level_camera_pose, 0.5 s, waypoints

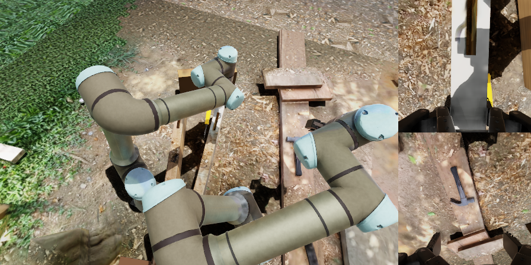R 423 643 387, 21 87 44, -91 0 41, 88. L 108 880 702, 0 100 1, -97 -1 25, 44. Camera 1074, 0 85 52, 100 0 0
R606661347521587544409500541088 L527720426500600501403499525044

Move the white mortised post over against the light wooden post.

L527713425502600504403501525004
